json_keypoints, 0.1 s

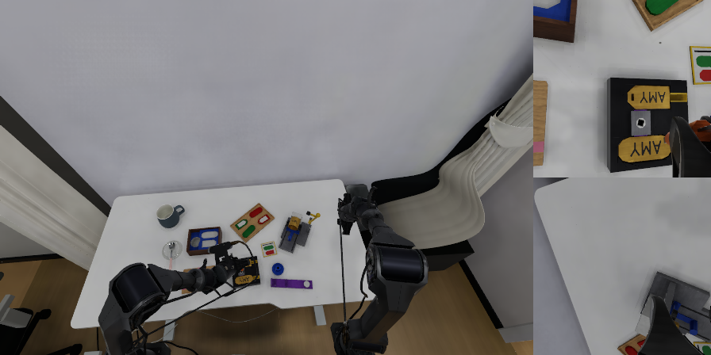R 389 -369 228, 40 -1 -92, -90 20 -39, 34. L 284 41 131, 49 -22 -84, 7 -95 29, 12. Camera -44 -66 1058, 61 -4 -79, -9 -100 -2
{"right": {"points": [341.5, -368.2, 338.5, 413.2, -374.8, 238.8, 364.7, -363.9, 217.8]}, "left": {"points": [225.5, 67.4, 232.0, 285.1, 25.6, 135.4, 282.8, 55.7, 126.1]}}

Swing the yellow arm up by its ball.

{"right": {"points": [333.6, -352.8, 348.2, 427.6, -364.4, 269.7, 384.5, -370.7, 237.7]}, "left": {"points": [231.5, 78.8, 245.7, 269.0, 23.8, 145.3, 264.2, 40.9, 136.2]}}
